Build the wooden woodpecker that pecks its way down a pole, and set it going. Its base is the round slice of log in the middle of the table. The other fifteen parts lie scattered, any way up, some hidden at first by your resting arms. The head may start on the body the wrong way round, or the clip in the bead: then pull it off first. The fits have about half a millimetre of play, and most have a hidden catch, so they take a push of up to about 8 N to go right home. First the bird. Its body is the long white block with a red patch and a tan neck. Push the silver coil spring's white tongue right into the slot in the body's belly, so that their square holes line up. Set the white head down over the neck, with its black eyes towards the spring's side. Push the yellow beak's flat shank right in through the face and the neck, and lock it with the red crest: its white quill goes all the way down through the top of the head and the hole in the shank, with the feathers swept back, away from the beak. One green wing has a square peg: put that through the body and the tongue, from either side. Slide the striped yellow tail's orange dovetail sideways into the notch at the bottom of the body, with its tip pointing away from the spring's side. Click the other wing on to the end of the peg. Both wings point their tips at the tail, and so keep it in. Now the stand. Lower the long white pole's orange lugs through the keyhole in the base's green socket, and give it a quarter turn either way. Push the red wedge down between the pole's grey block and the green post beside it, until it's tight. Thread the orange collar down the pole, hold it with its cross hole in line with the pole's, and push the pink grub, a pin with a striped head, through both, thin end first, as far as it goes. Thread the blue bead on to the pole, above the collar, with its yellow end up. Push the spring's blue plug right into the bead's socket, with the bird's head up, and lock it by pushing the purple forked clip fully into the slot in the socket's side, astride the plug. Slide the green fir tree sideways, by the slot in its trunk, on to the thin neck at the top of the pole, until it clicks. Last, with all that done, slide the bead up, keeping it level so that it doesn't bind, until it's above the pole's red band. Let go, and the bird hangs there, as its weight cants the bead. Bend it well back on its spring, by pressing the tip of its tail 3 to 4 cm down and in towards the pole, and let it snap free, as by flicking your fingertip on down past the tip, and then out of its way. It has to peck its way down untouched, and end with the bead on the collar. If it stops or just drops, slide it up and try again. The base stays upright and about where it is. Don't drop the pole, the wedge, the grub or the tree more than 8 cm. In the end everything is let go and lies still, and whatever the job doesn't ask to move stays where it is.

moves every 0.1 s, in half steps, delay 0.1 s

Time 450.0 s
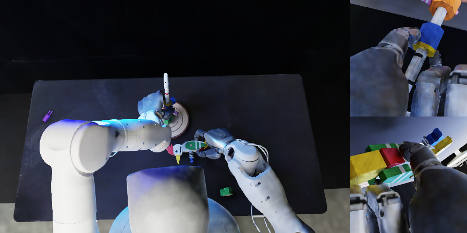C569 R521788330450586497507500400034e596753239 L492764364536587533437497577024e447663294

R525504514500486500490
R521504512500488500490
R518508513500486500490
R520512514502484501490
R520510514502484501490
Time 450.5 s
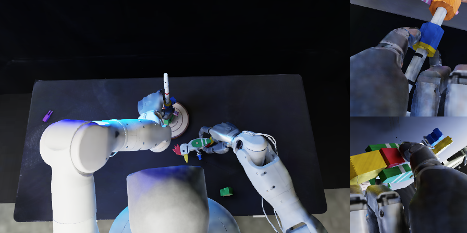C569 R527790333450586490520500402034e599750245 L492764364536587533437497577024e447663294

R519510511501484498490
R514508508501490498490
R510510507500490500490
R508514506500486500490
R508514506502486501490
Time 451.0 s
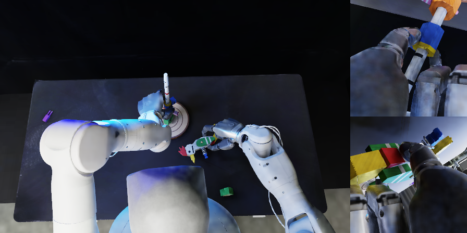C569 R531793336452586484532500405034e600747251 L492764364536587533437497577024e447663294

R506514505502486501490e511478529
R505512504500488500490e513474530
R507504503500494500490
R502506501
R500510500
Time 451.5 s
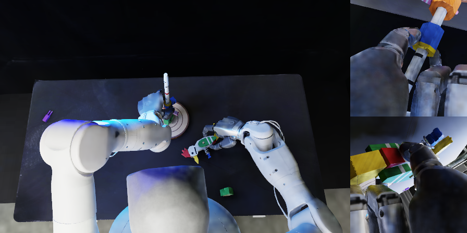C569 R533796337454586480541501409034e602744256 L492764364536587533437497577024e447663294

R500510500e507488510
R500510500e508486512
R504508502
R500508500500498500490
R500508500
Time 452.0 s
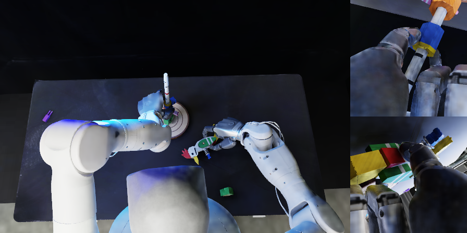C569 R533799337454586480541501409034e602742258 L492764364536587533437497577024e447663294

R498506499
R500506500e507490508
R500506500e507486510
R504506502
R500508500
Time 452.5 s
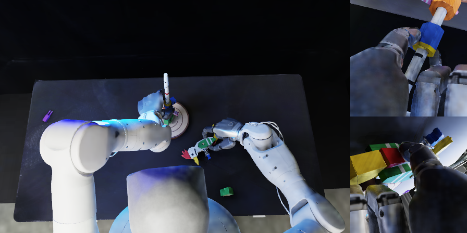C569 R533801337454586480542501409034e603741259 L492764364536587533437497577024e447663294

R500508500
R498506499
R498506499
R501504498e507488510
Re507486510
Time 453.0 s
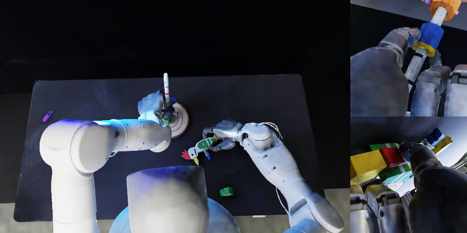C569 R533803337454586479542501409034e602741260 L492764364536587533437497577024e447663294

hold
hold
hold
R499502502
R499506502
R500506500
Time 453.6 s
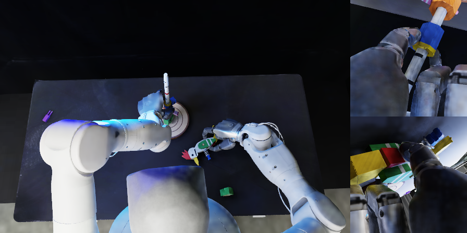C569 R533803337454586480542501409034e603740261 L492764364536587533437497577024e447663294

R498504499
hold
Re504492506
Re504492506
hold
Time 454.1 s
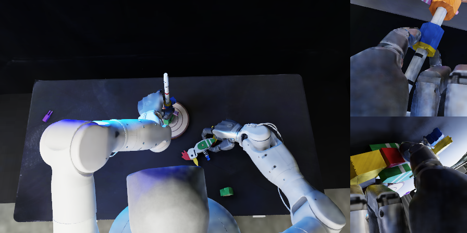C569 R532804337454586480542501409034e603739261 L492764364536587533437497577024e447663294

hold
hold
hold
hold
R502500501500498500514
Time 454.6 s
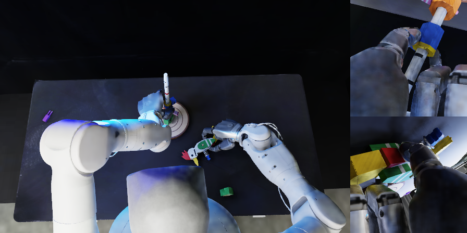C569 R533804337454586480542501409034e603739261 L492764364536587533437497577024e447663294

R502500501500498500507
hold
hold
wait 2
R500498500500500500506
R500496500500500500506
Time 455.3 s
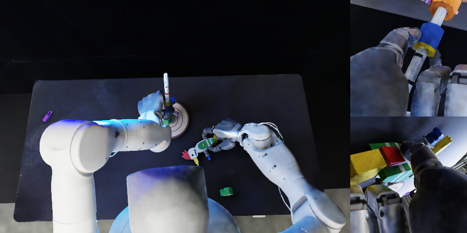C569 R533804337454586479543501409037e603739262 L492764364536587533437497577024e447663294

R500496500500500500509
R500496500500502500508
hold
hold
hold
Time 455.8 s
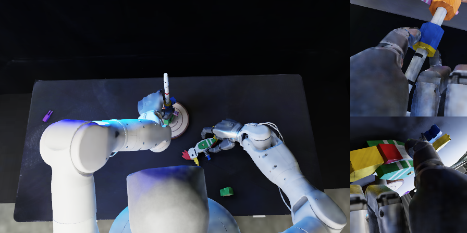C569 R533803337454586480542501409047e604739261 L492764364536587533437497577024e447663294

hold
R502500501506500487500
R502500501511500476500
R502500501512500475500
R500500500513500473500
R500500500513500473500
R500500500512500475500
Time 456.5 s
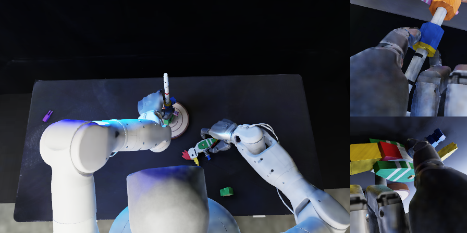C569 R533803337474596489542501409047e605737261 L492764364536587533437497577024e447663294

R500500500513500473500
R502500501513500473500
R502500501512500475500
R500500500512500475500e502484521
R498500499513500473500e499480526
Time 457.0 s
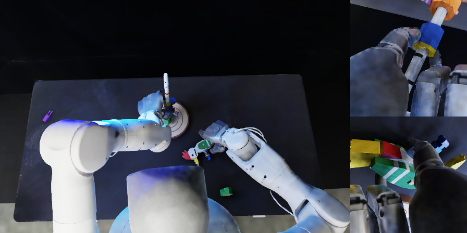C569 R533804337499600500542500409047e605736263 L492764364536587533437497577024e447663294

R501498503513500473500
R497498501512500475500
R497500501513500473500
R498500499507500485500e495488520
Re503484512
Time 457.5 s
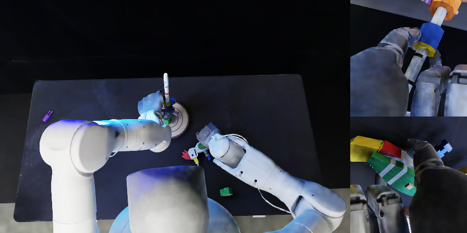C569 R533804337523597510542500409047e603735267 L492764364536587533437497577024e447663294

R503496503
hold
hold
R499500502502498501460
R499500502502498501460
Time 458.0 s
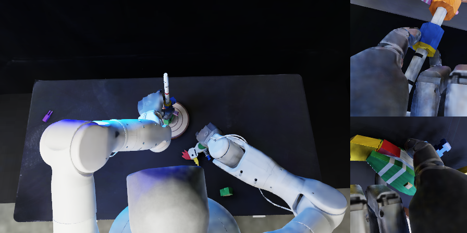C569 R533803337523597511542500409041e604733269 L492764364536587533437497577024e447663294

R500500500500500500469
R500500500500500500469
R500500500500500500469
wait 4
R500488500
R500476500
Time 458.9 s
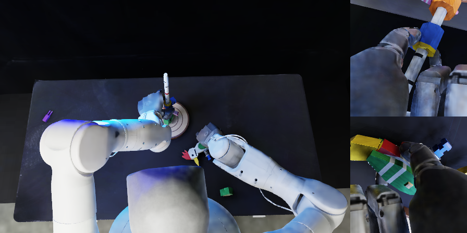C569 R533803337523597511542500409034e604732269 L492764364536587533437497577024e447663294

R500472500
R500472500e509472515
R502472501e510468518
R502482505
hold
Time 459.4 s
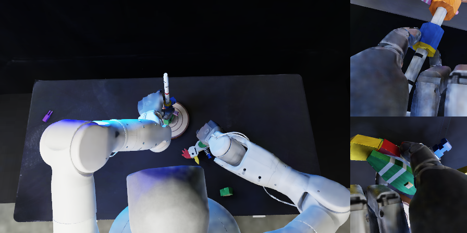C569 R533796337523597511543501409034e606728271 L492764364536587533437497577024e447663294

hold
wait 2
R500488500502502505490
R499476502501502512490
R501474503502502514490
R502478501501500512490
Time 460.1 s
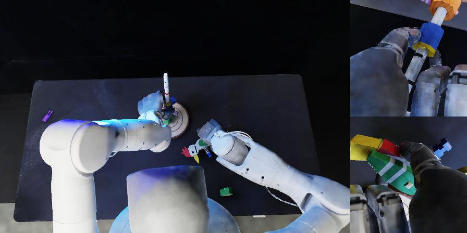C569 R533793337518598512541504409034e608726269 L492764364536587533437497577024e447663294

R499482506503502521490
R495480515506506534490
R498484519505506533490
R499486522505506528490
R497488516503506521490
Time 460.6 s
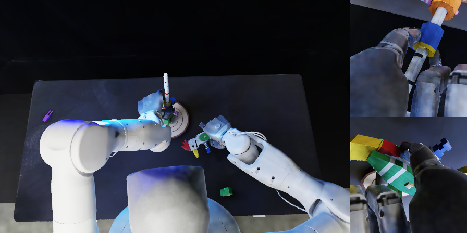C569 R532787341494599516535517408034e612725264 L492764364536587533437497577024e447663294

R497490516502506521490
R495488520503506523490
R494488522504506524490
R494490523503506521490
R494490523502506521490
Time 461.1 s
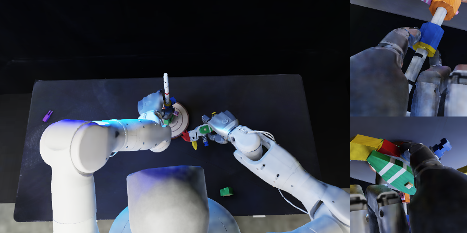C569 R531784346474595520525526407034e612725262 L492764364536587533437497577024e447663294

R494490523503508521490
R494494517502506514490
R494494517502504514490
R492490523502506519490
R492490523502508521490
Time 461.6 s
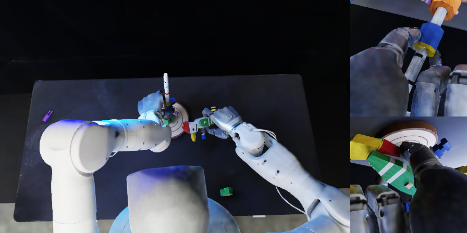C569 R529782352460589524514532406034e611728262 L492764364536587533437497577024e447663294

R493492519501506516490
R493494519502506514490
R492492523502508519490
R492492523502510519490
R493492519502508514490
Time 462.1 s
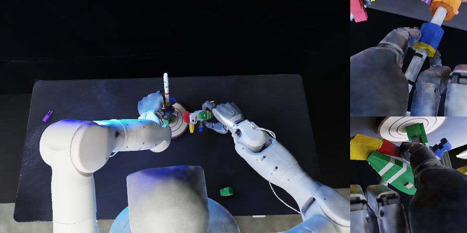C569 R528780358448580529501534406034e608732263 L492764364536587533437497577024e447663294

R493494521501508516490
R491492524501510518490
R491492524501510518490
R493494519502508514490
R492494518501508516490
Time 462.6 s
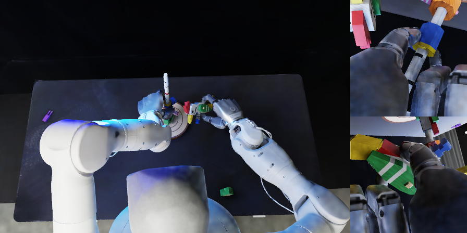C569 R526778364440572535487535407034e604736264 L492764364536587533437497577024e447663294

R490492522501510518490
R489492524502512519490
R494496517500510513490
R492496516500510515490
R492494523500514520490
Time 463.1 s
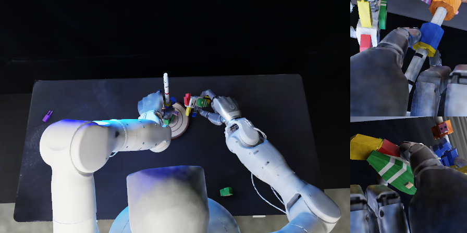C569 R524777370433562542473532409034e600740265 L492764364536587533437497577024e447663294

R489494524500514520490
R487492523502516521490
R488494521502518521490
R490496517499514517490
R489496515498514519490
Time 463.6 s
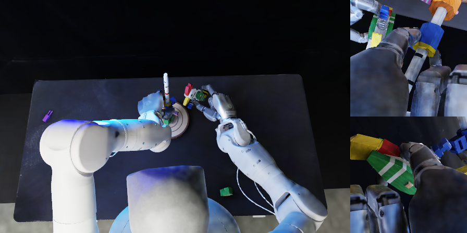C569 R521775376430549552455526415034e593745266 L492764364536587533437497577024e447663294

R489494515500518520490
R489496515499516517490
R494498508499508511490
R495498506499512511490
R492496507500516515490
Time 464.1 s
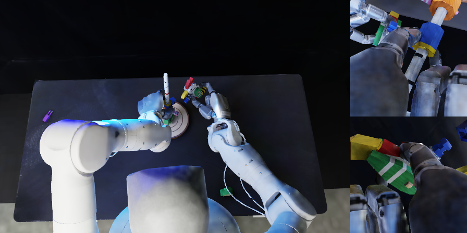C569 R519774379431539560441517421034e587749267 L492764364536587533437497577024e447663294

R489496506499516517490
R494498504498510510490
R493500501498510510490
R492498503498516514490
R490498502498518514490e458526485
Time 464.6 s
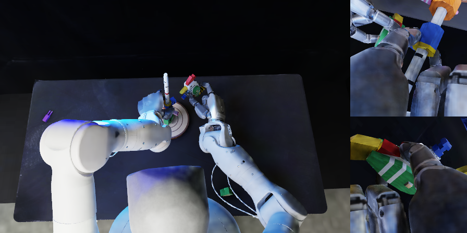C569 R517773381435532569430507429034e581753266 L492764364536587533437497577024e447663294

R496498500500512509490e466522482
R493502497500504504490
R495500497501504503490
R495500496
R494500495499502502490
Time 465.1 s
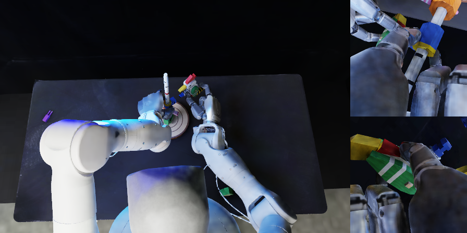C569 R515773381439528574424503435034e575757264 L492764364536587533437497577024e447663294

R494498495498504504490e475516482
R494498495e471520478
R494502495498504504490
R495500496
R494498495501504503490
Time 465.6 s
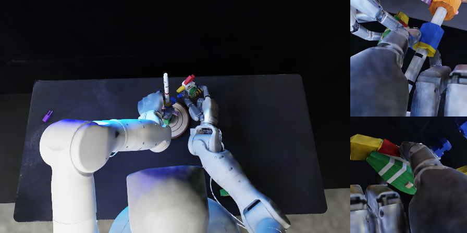C569 R514773379440527575422500438034e570759261 L492764364536587533437497577024e447663294

R493500497e476512485
R495500497499502502490e473512483
hold
hold
hold
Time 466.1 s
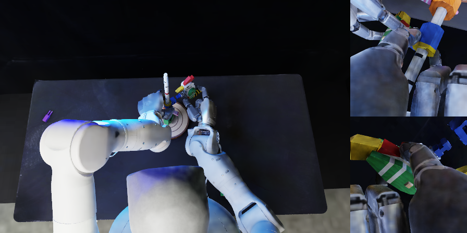C569 R512773379441527576420498439034e566761258 L492764364536587533437497577024e447663294

hold
R499500497
R496500494500502500490
R496502494
R495502496500502500490e478508486
R495500496e474510484
R494500495499502502490
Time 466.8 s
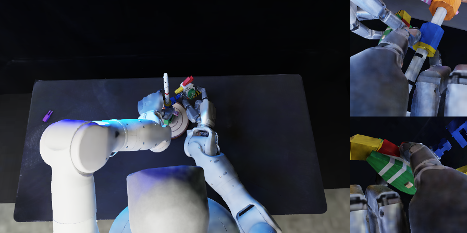C569 R512773378443527577419499441034e565762257 L492764364536587533437497577024e447663294

R497500497
hold
hold
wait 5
R500498500
R496498498
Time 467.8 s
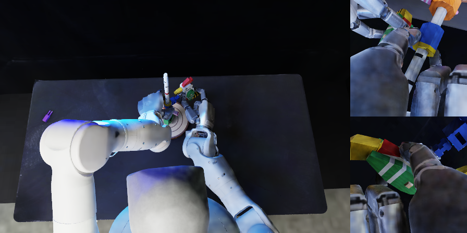C569 R511773377443527578419498441034e563763255 L492764364536587533437497577024e447663294

R495500497
R495500497e484504491
R495500496e483506488
R492500494
R495500497
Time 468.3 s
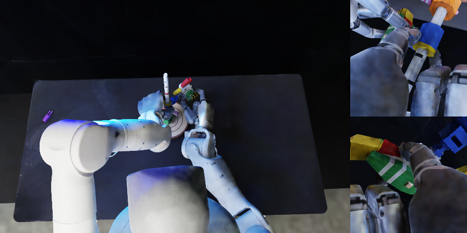C569 R510773376443527578419498442034e561763254 L492764364536587533437497577024e447663294

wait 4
R496500498
R494500495
R494500495
R494500495 L502500501
R494500495
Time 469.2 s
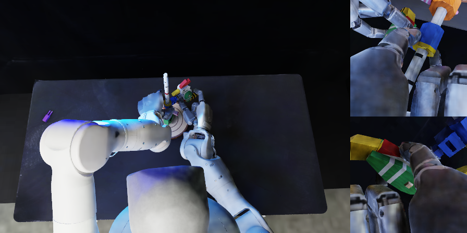C569 R509773375443527578419498441034e560764253 L492764364536587533437497577024e447663294

R495500496
R495500496
R493500497 L502500501
R495500497e488502492
R495498497e488502492 L504500502
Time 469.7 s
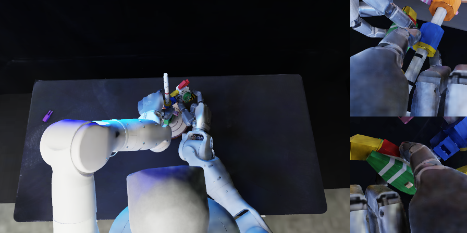C569 R508774374443527578419498442034e559764253 L492764364536587533437497577024e447664295

R495498497
R495498497
R495498497
R495498497
R495498497
R495498497
R495498497
R494496499
R494496499
R495498497
R495498497
R494498499
R494498499
R495496497
R497496501 L500498500
R499498502 L498498499
hold
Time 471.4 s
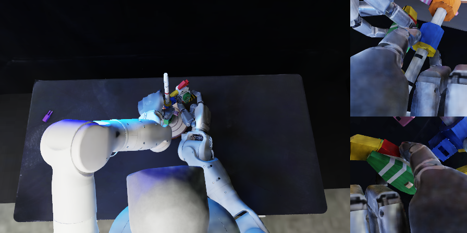C569 R508774374443527578419497442034e558764252 L492764364536587533436497577024e447664295

hold
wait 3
R500500500501500498525
R500500500501500498525
R500500500500500500519
hold
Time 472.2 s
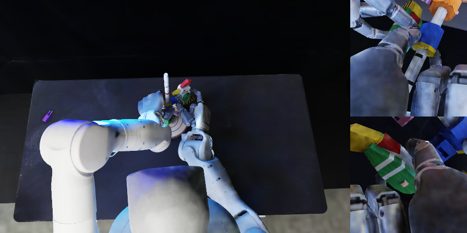C569 R507773374443527578419498441051e558764252 L492764364536587533437497578024e447664294

hold
hold
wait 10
R507496490
R513492482
R514494478
